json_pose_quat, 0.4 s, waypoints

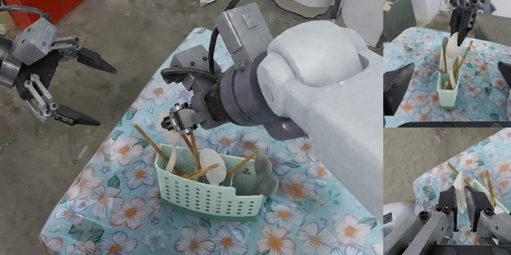R 479 26 287, 2 61 -79, 91 -35 -25, 13. L 450 112 322, 36 -83 -42, -92 -40 0, 95. Camera 159 -217 868, 47 30 -83, 54 -84 0
{"right": {"position": [0.479, 0.026, 0.287], "rotation": [0.266, -0.801, -0.505, -0.179], "gripper": 0.013}, "left": {"position": [0.450, 0.112, 0.322], "rotation": [0.294, 0.705, -0.464, 0.449], "gripper": 0.095}}

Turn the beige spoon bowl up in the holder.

{"right": {"position": [0.483, 0.027, 0.235], "rotation": [0.265, -0.801, -0.506, -0.182], "gripper": 0.000}, "left": {"position": [0.450, 0.111, 0.322], "rotation": [0.294, 0.705, -0.463, 0.449]}}
